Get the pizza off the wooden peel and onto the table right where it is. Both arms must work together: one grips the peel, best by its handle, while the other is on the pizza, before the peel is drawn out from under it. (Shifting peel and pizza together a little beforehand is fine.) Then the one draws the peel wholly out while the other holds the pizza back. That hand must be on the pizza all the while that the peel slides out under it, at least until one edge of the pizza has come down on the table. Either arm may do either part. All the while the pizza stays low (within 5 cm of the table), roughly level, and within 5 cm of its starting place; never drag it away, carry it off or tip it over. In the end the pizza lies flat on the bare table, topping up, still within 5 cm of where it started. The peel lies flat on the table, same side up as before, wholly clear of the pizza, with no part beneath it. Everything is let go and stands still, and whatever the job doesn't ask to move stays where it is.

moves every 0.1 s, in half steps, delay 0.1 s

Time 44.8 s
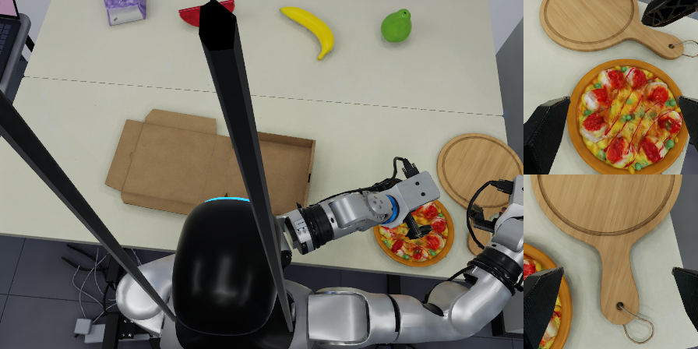C566 R612715322519583552595498469080e571676272 L571707321576560524531498405081e500669295

done
